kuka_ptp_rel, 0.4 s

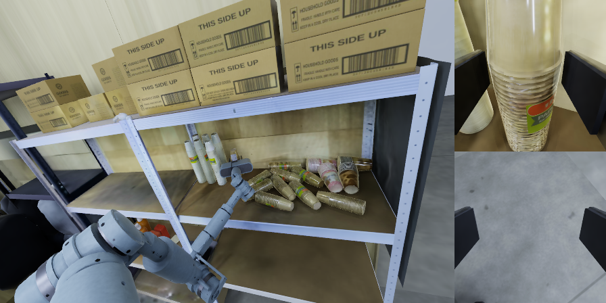R joints 114 -76 -88 -78 16 51 -6, 563 -421 -286, 57 -2 -82, 0 -100 3, 88. L joints -121 -74 80 -89 48 51 -59, 677 852 107, 58 79 -20, 80 -60 1, 61. Base. Head 54 32. Camera 145 33 613, 47 78 -41, 77 -59 -24

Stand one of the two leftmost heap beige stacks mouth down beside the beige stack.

R: GRIP(86.8)
L: PTP_REL {A1 3.24, A2 -1.23, A3 0.93, A4 -9.09, A5 -6.20, A6 6.10, A7 8.47}
L: GRIP(60.8)
